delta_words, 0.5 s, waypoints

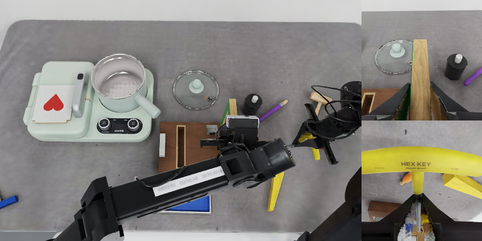R 347 754 297, -44 90 -6, 19 3 -98, 6. L 149 656 310, 0 50 86, 100 0 -1, 18. Camera 849, 2 90 44, 100 -3 0

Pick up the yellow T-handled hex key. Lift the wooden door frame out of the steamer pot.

R right 73 down 35 near 79 ccw 15 tipright 1 close 6 L close 18
